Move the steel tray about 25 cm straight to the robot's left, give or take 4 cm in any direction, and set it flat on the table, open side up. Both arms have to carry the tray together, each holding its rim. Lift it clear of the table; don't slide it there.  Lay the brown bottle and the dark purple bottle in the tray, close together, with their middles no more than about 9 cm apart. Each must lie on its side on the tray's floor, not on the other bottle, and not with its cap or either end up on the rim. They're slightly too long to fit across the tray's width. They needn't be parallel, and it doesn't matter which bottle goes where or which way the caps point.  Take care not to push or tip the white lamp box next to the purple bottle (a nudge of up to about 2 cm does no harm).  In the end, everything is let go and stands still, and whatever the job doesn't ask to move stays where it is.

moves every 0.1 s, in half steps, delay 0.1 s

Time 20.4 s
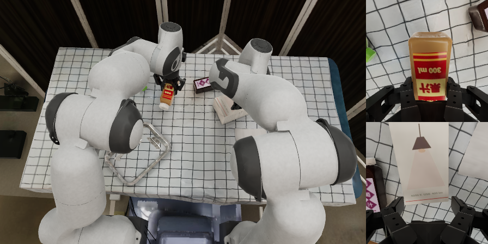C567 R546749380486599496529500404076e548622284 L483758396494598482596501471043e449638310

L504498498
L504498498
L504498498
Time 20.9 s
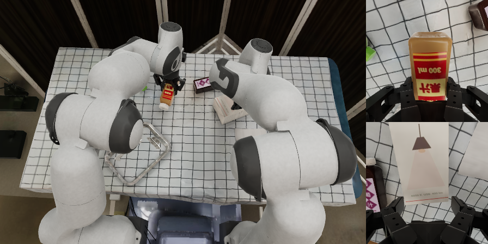C567 R546749380486599496529500404076e548622284 L483758396494598481596500471043e449638310

L504500502
L502502502
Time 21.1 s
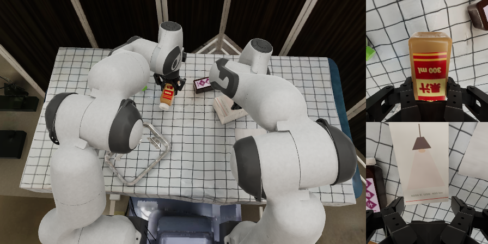C567 R546749380486599496529500404076e548622284 L483757396494598481596500470043e449638310

L502504502
L502504502
L502504502
L491504476500506500490
L480504451500512500490
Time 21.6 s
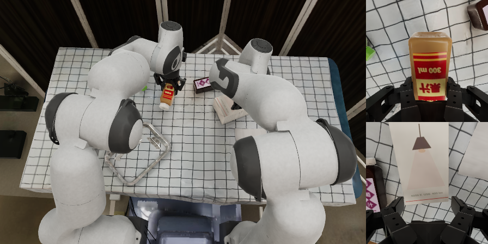C567 R546749380486599496529500404076e548622284 L484757396494598481595500470043e449637310

L462504406500520500490
L446502368502528500490
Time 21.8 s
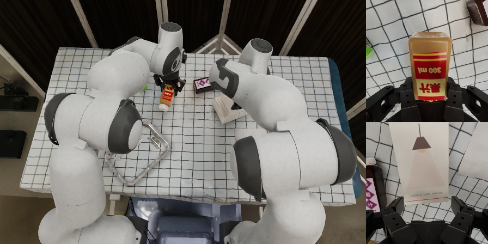C567 R546749380486599496529500404076e548622284 L483758393494598480594499467043e449636309

L433498343504534500490
L424494327506536500490
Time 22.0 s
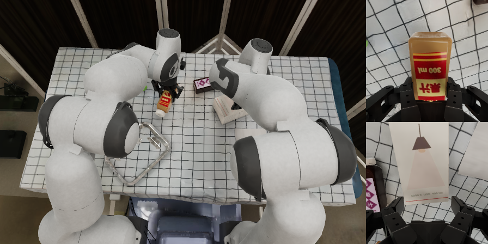C567 R546749380486599496529500404076e548622284 L480759385493597478592498461043e447633305

R487506529 L420492321508538502490
R475514559 L418492320510538502490
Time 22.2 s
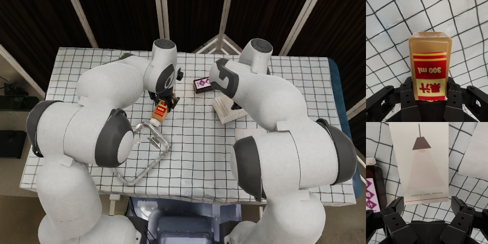C567 R546749381486599496529500404076e547622284 L476759374492597478588497453043e446627298

R455526604 L418492320510540502490
R438540639498498498500 L420494321510540500490
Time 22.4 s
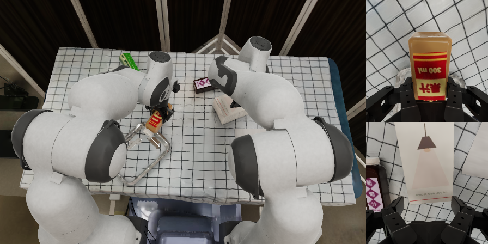C567 R544749384485599497529501404076e546624286 L471759362490597478584497445043e444622290

R431558659 L422504329512534499490
R432574667 L425514337512528499490
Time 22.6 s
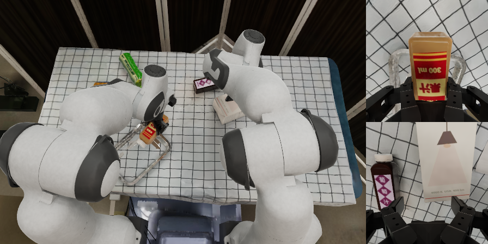C567 R539750393486599497530502405076e542628292 L466759349488597479578496438043e442618281

R449578644 L436520367512520499490
R463572620 L447524394510512502490
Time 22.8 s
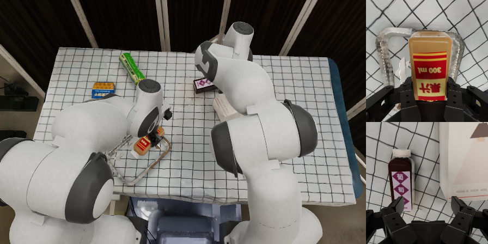C567 R533754404486599497532501405076e539636300 L461760338487597480574496433043e441615272

R484548581 L467514437510508500490
R494524550 L481506471510506500490
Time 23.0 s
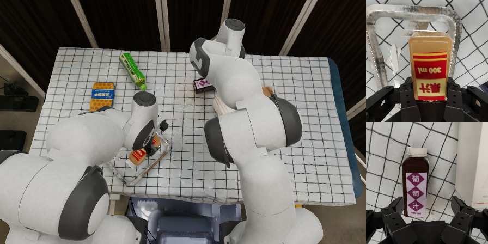C567 R530760411487599496532500405076e536644307 L458762329486597481572497431043e440614267

R501502528 L490502494510504500490
R503492516500506504500 L494500502510504500490
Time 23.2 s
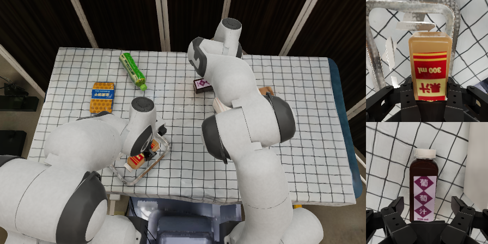C567 R530763415488599495532500405076e536648310 L456763327486597481572497431043e440613265

R502488510500506504500 L494500502508502500490
R500490508500506504500 L494502500508502500490
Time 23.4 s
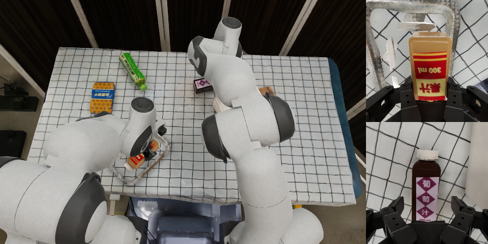C567 R530763415488599496532500405076e536649310 L456763327486597482572497431043e440613265

R500494504498506504500 L494502500508502500490
R500494504498506504500 L494502500508502500490
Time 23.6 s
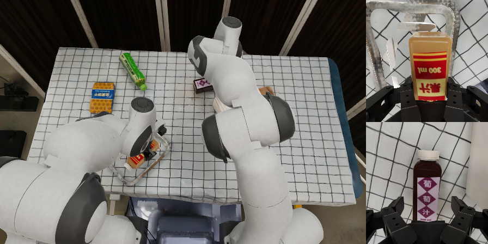C567 R530763416488599496532500405076e536649310 L456762327486597482572497431043e440613265

R502494504498506504500 L494502500508502500490
R502496504500506502500 L494502500508502500490
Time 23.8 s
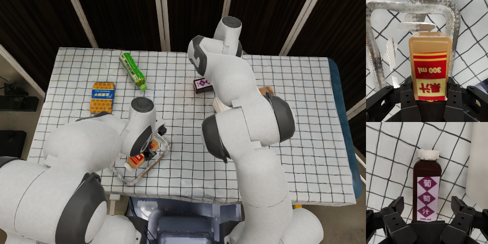C567 R530763416488599496533500405076e536649310 L456763327486598483572498431043e440613265

R502496504500506502500 L494502498506502500490
R502496504500506502500 L496500498
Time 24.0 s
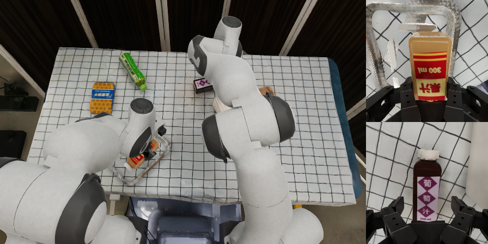C567 R530762416488599496533500405076e536649310 L456763327487598484571498430043e440613264

R502496504500506502500
R502496504500506502500
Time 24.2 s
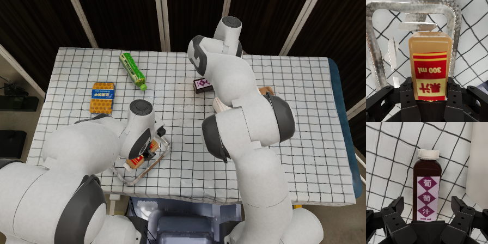C567 R530762416488599496533500405076e536649311 L456763327487598485571499430043e439613264

R502496504500506502500
R504496504
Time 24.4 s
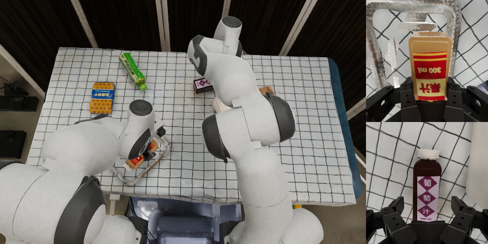C567 R529763416487599496532500405076e536649311 L456763327487598485571499430043e439613263

R504494504
R504494502
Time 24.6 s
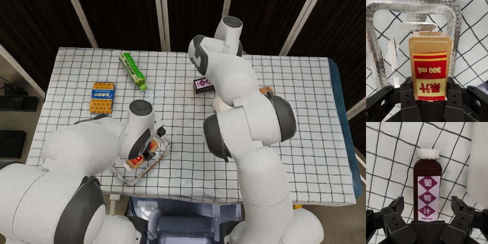C567 R530763416487599496531500405076e537649311 L456763327487598485571499430043e439613263

R502496500
R502496498
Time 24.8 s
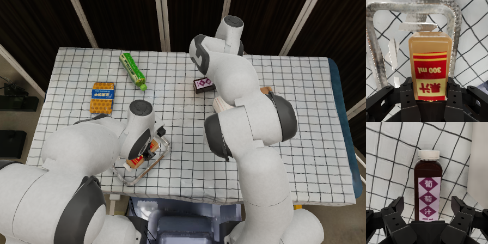C567 R530762416486599496530500405076e537649311 L456763327487598486571499430043e439613263

R500496498
R502496498
R502496498
R496520496500504498500 L500524502
R488544497500508498500 L502548504
